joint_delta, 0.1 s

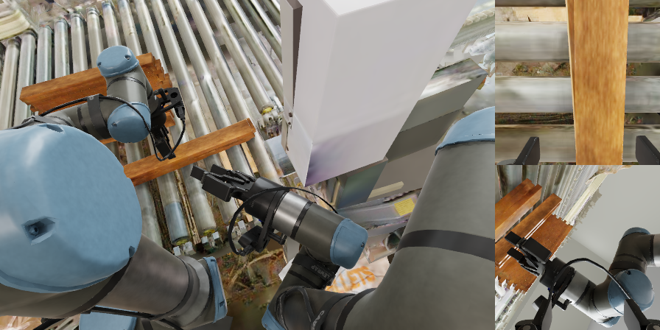R joints -18 -119 -135 73 91 -125, 297 211 242, 26 97 0, -55 15 82, 70. L joints -59 -91 -125 -53 91 85, 431 419 72, 0 0 -100, -80 -60 0, 88. Camera 67 -10 743, 45 24 -86, 27 -96 -13

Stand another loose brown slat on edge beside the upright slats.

R500500500500500500501 L451469485543501451500
